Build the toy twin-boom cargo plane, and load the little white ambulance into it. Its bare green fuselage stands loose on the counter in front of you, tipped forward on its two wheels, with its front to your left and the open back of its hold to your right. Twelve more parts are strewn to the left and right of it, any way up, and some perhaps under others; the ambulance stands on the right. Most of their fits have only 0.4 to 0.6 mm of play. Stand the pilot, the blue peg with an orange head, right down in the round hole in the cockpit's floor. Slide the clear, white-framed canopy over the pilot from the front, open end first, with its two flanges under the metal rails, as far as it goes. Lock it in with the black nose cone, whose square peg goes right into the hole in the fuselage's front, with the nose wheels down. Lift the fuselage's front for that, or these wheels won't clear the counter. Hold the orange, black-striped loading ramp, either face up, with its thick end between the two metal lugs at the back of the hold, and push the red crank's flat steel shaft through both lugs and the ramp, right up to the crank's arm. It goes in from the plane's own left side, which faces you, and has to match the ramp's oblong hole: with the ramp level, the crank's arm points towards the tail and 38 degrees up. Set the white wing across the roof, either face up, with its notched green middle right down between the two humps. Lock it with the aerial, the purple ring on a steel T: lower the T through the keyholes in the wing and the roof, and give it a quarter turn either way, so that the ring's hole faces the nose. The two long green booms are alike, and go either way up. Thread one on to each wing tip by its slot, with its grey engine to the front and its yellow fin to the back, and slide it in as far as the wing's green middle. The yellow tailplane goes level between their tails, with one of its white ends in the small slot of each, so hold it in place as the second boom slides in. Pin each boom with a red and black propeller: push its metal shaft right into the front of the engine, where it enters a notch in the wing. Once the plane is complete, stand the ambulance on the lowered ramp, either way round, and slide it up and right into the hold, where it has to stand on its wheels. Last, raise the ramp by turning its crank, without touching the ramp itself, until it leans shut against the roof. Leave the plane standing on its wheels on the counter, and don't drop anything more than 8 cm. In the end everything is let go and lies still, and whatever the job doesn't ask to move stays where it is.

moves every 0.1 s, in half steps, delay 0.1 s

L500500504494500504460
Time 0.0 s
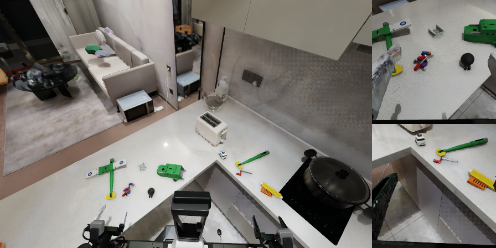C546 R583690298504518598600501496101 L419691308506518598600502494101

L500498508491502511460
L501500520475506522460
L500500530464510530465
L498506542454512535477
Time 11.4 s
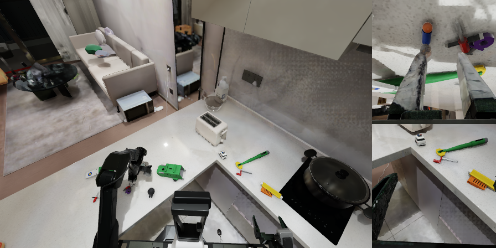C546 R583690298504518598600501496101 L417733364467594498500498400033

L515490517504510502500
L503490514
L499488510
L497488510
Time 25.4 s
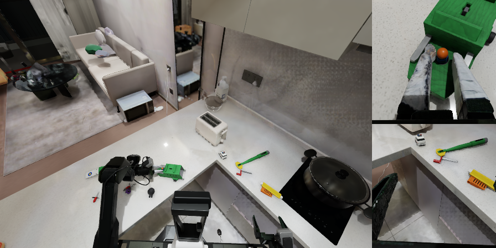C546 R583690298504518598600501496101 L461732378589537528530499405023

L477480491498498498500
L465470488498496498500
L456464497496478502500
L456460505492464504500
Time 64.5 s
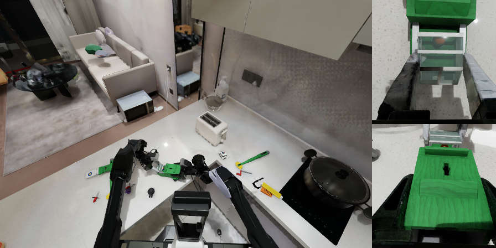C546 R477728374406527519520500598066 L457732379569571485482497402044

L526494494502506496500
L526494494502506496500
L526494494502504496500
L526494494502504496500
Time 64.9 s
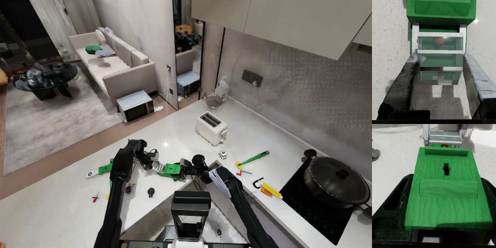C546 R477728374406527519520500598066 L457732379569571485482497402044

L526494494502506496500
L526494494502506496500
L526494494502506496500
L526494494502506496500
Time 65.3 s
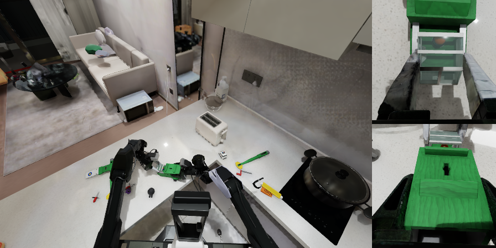C546 R477728374406527519520500598066 L457732379569571485482497402044

L526494494502506496500
L530494496500506500500
L534496496500506506500
L536498494502506504500
L538500492
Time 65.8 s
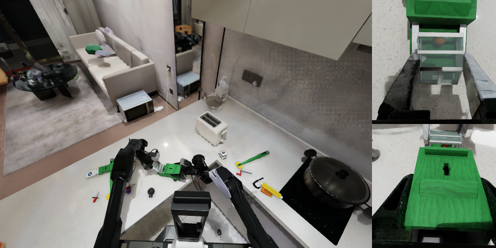C546 R477728374406527519520500598066 L457732379566573484481496402044

L538500492502504496500
L538500492502506494500
L538500492502508494500
L536500492502508494500
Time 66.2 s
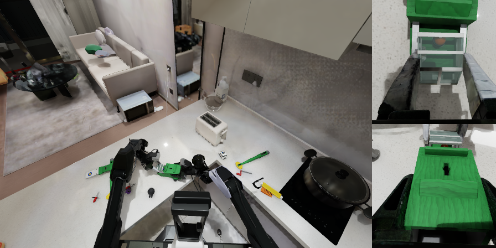C546 R477728374406527519520500598066 L457732379566574485483496402044

L536500492502508494500
L536500492500508494500
L536500492500508494500
L536500492502506496500
L536500492502506496500
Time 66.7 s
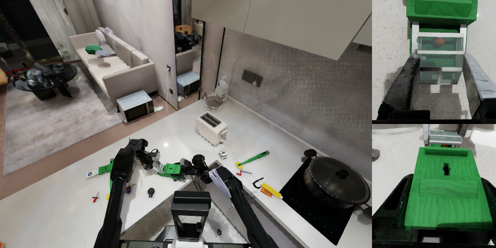C546 R477728374406527519520500598066 L457732379565574485483495402044

L536500492502508494500
L536500492500508494500
L536500492500508494500
L536500492502508494500
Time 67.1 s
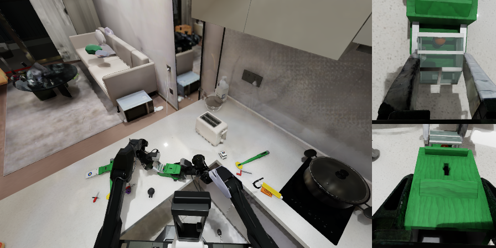C546 R477728374406527519520500598066 L457732379565574485483495402044

L536500492502506494500
L536500492502506494500
L536500492500508494500
L536500492500508496500
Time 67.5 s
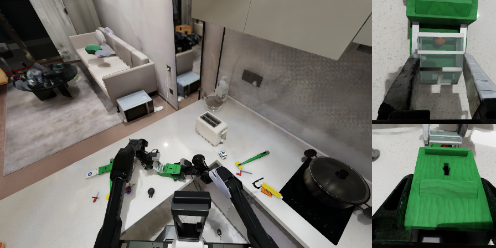C546 R477728374406527519520500598066 L457732379565574485483496402044

L536500492502506494500
L536500492502506494500
L536500492502508494500
L536500492500508494500
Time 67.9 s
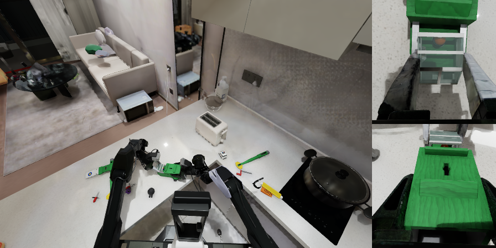C546 R477728374406527519520500598066 L457732379566574485483496402044

L536500492500508494500
L536500492502506494500
L536500492502506494500
L536500492502508496500
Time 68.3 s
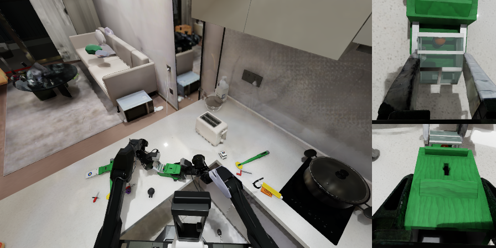C546 R477728374406527519520500598066 L457732379566574485483496402044

L536500492500508496500
L536500492500508494500
L536500492502506494500
L536500492502506494500
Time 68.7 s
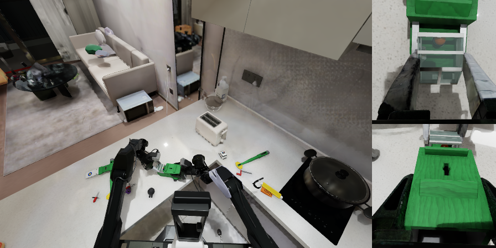C546 R477728374406527519520500598066 L457732379565574485483496402044

L536500492500508494500
L536500492500508494500
L536500492502506494500
L536500492502506494500
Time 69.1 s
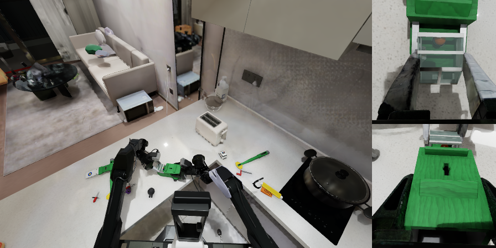C546 R477728374406527519520500598066 L457732379565574485483496402044

L534500492500508498504
L532500492500508504500
L526502492500508502500
L519504491500506498500
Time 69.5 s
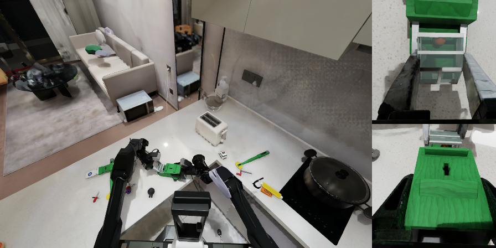C546 R477728375406527519520500598066 L457732379563576485482495402044

L515506491500506496500
L512508491500504496500
L512508495
L514506497
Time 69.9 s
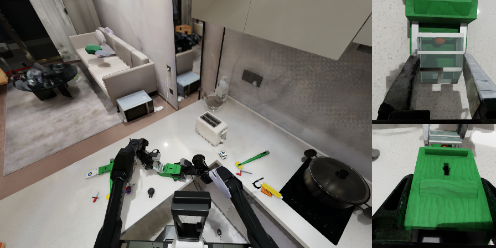C546 R477728374406527519520500598066 L457732379564576485481497402044

L520506497
L524504499
L530504494
L538502492
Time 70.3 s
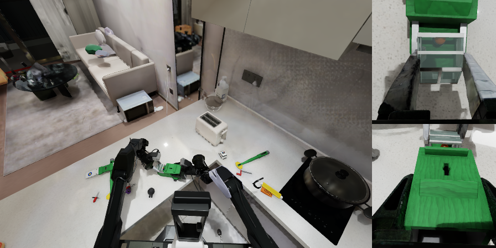C546 R477728374406527519520500598066 L457732379564576485482495402044

L539502490
L541504490500506496500
L541502490500506496500
L539502490500508496500
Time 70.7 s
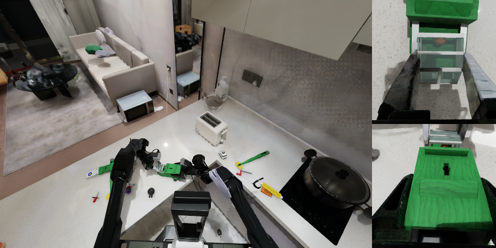C546 R477728375406527519520500598066 L457732379563577486483496402044

L539502490500508494500
L539502490500508494500
L539502490500508494500
L539504490500506494500
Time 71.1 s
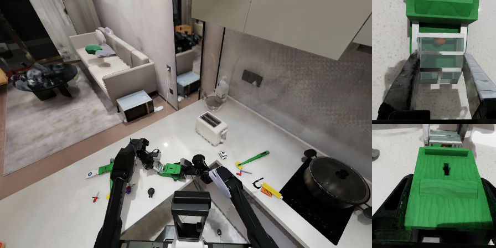C546 R477728375406527520520500598066 L457732379562577486483496402044

L539504490500506494500
L539502490500508494500
L539502490500508494500
L539504490500508494500
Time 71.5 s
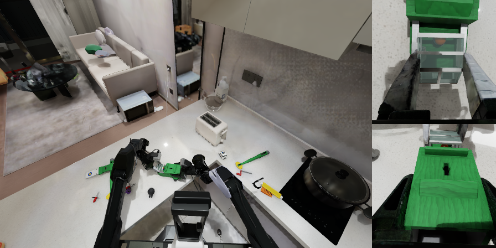C546 R477728375406527520520500598066 L457732379562577486483496402044

L539504490500508494500
L539504490500508494500
L539504490500508494500
L500500500500500500500
hold
L504500500
L508500498
L508500498500502498514
L508500498500502498510
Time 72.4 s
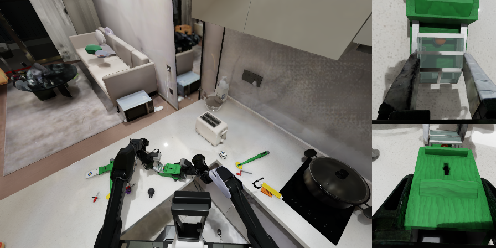C546 R477728375406527520520500598066 L457732379562577486483496402045

L510498497500502498506
L512494499
L512494499
L512494499
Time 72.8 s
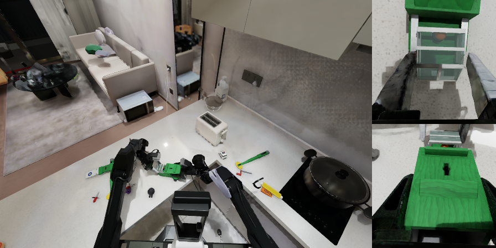C546 R477728375406527520520500598066 L456733379562577486484495401053

L504490500
L498486502
L488468505
L478452505502500500500
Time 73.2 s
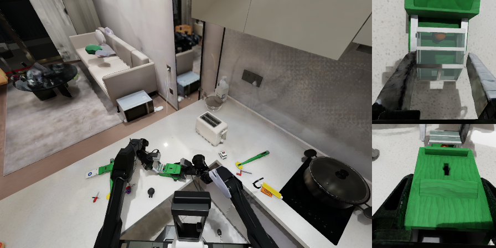C546 R477728375406527520520500598066 L456733379561577484482494402053

L473438510511498509500
L469438516519496521500
L469450514528496536500
L469464514537496546500
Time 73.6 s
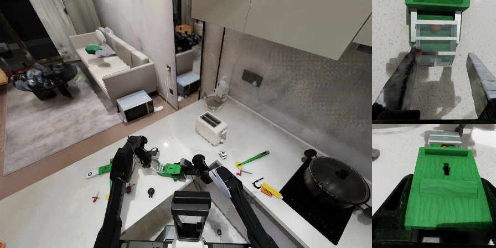C546 R477728374406527519520500598066 L452727379552585488483497402053

L476488505537500548500
L476506503535500548500
L480512499524498533500
L488508499515498519500
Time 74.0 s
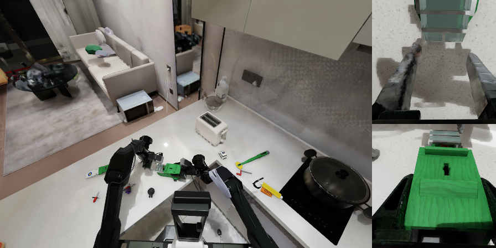C546 R477728374406527519520500598066 L447729381521597509481513403053

L490494503511498509500
L492482506508498502500
L494478506
L492478508
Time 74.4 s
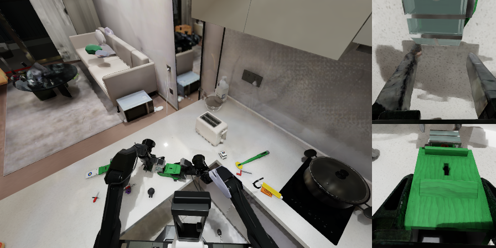C546 R477728374406527519520500598066 L447732380514598513479515403053

L492480506
L492478506
L494484506
L494492504
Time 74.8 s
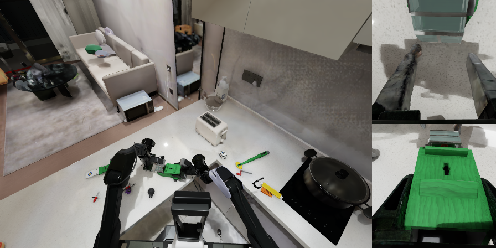C546 R477728374406527519520500598066 L447730381514598514480517404053

L496496502
hold
hold
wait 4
L500500500498500500460
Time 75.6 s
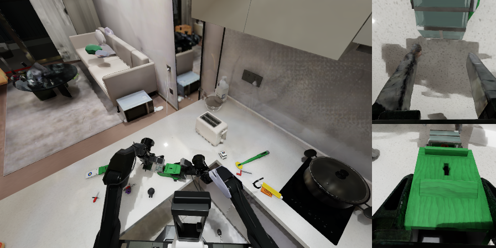C546 R477728374406527519520500598066 L446730381514598515480518404053

L500500500498500500460
L500502500500500500460
L500504498500500500479
L500504498500500500495
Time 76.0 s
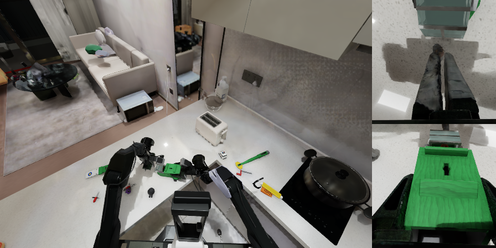C546 R477728374406527519520500598066 L446729381514598515480518404003

hold
hold
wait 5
L496506502
L494512502498500500500
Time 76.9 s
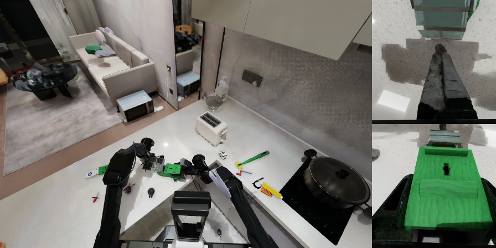C546 R477728374406527519520500598066 L446730381514598515480518404000

L500520504
L510530503496502500500
L516526503
L518518503
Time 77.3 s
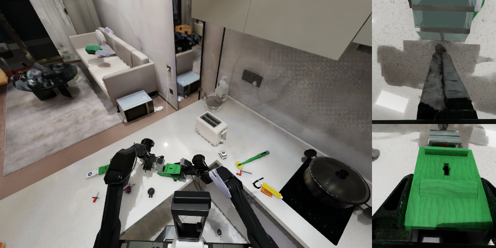C546 R477728374406527519520500598066 L446733382514598514481516403000

L522508499
L522502497
L522500495
L520500495
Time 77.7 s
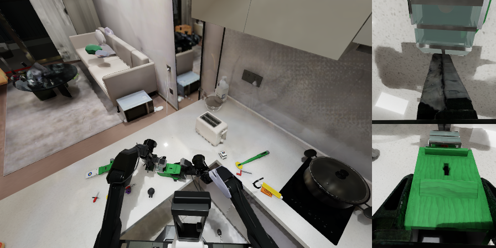C546 R477728374406527519520500598066 L449734382515598513481516403000

L520500495
L520498497
L518498497
L514498497
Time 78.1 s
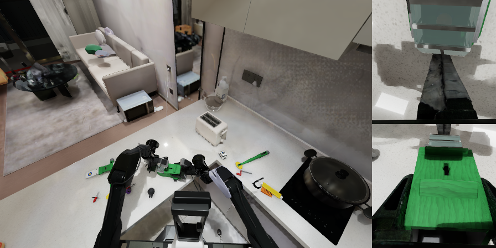C546 R477728374406527519520500598066 L452734381515598513481516403000

L512500497
L512500497
L512500497
L512500497
L512500497
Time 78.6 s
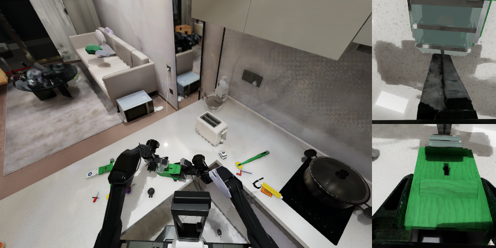C546 R477728374406527519520500598066 L452734381514598514481516403000

L510500497
L510500497
L510500497
L508500498
L508500498
L508500498
L508500498
L508500498
L508500498
L508500498
L508500498
L508500498
L508500498500502498540
L508500498500502498540
L508500494498502498540
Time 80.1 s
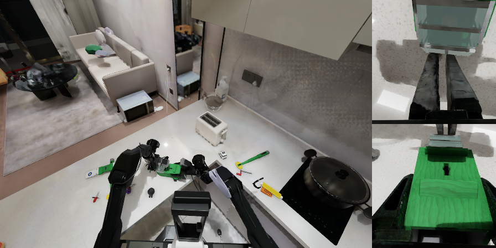C546 R477728374406527519520500598066 L452734382513598516481518404019

L505502488496502498533
L505506484494502498520
L503508482492502500509
L503510480492500500500
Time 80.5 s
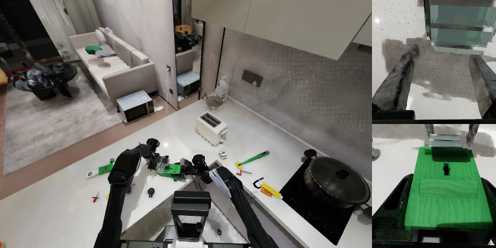C546 R477728374406527519520500598066 L453732384514597518480521404059

L503510482492500498500
L505508484494500498500
L499506486494502498500
L491502488494502498500
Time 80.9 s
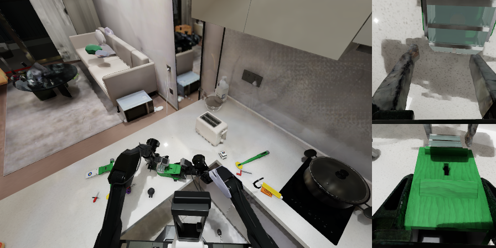C546 R477728374406527519520500598066 L452733383514597517480520404060

L485488487492500498500
L477472487494496500500
L477462483498486502500
L471454484504476506500
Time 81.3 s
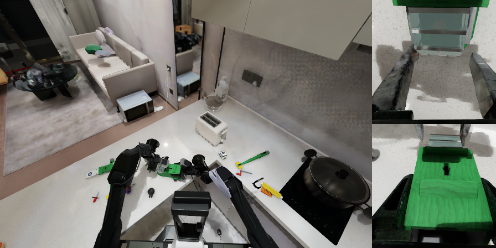C546 R477728374406527519520500598066 L453731379516598512480515403061

L472468464506460508500
L475486447506444508500
L476496431506438508500
L478500429506436508500
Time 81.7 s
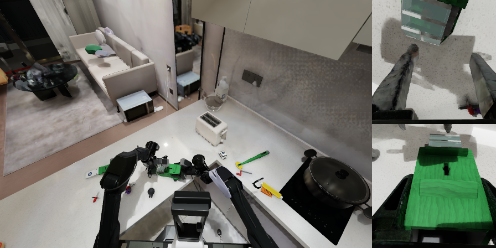C546 R477728374406527519520500598066 L452726372510598519510518402061

L478500427506434508500
L478500429506434508500
L480500429506436508500
L480498431506436508500
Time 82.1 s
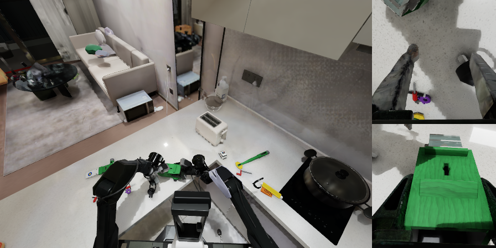C546 R477728374406527519520500598066 L451727357497597524553521418061

L480500433506440508500
L480500437507444510500
L481498457504460508500
L482498475502476506500
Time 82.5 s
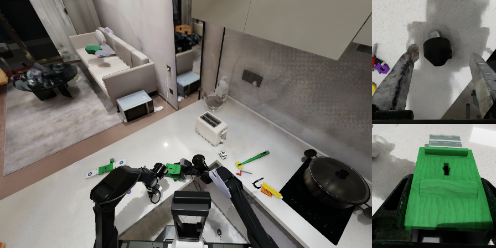C546 R477728374406527519520500598066 L451727344485596523580525446061

L482496495504486506500
L480496501502494506500
L482496507502496506500
L480496507502496504500
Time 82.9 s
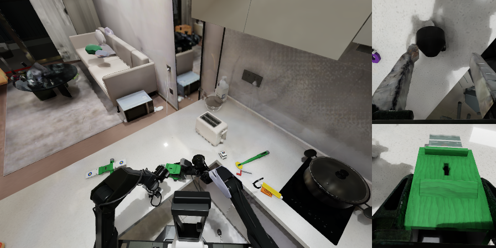C546 R477728374406527519520500598066 L451727341483596522583526451061

L480496507502496504500
L480496507502496504500
L486496507
L492498504
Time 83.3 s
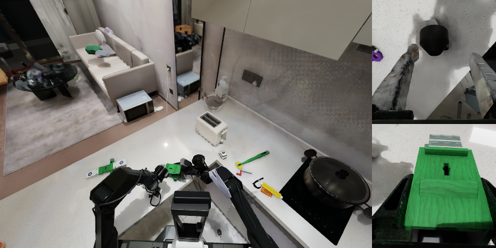C546 R477728374406527519520500598066 L450727342482596523584527452061

L494500502
L496500500
hold
hold
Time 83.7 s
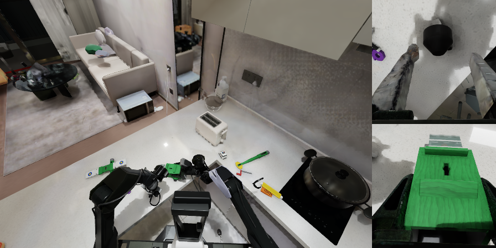C546 R477728374406527519520500598066 L449727342481596523584528453061

hold
L496510502502498502500
L492518506
L488534507502500502500
L486546507
L486546503
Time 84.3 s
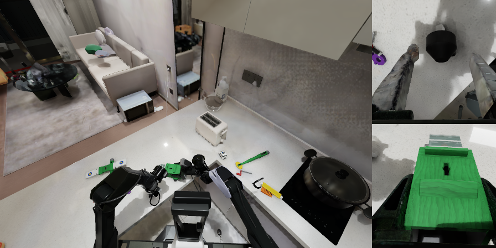C546 R477728374406527519520500598066 L448730344481595526584529454061

L490540505
L496528504
L496522502
L498512498
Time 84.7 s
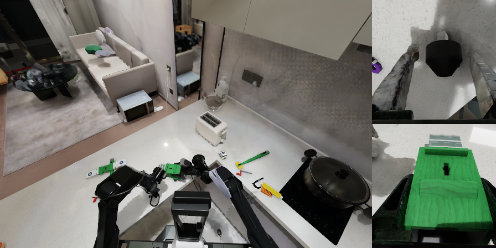C546 R477728374406527519520500598066 L446736345480595525584530454061

L500508498
L502506498
L502506498
L502504498
L502504498
L502504500
hold
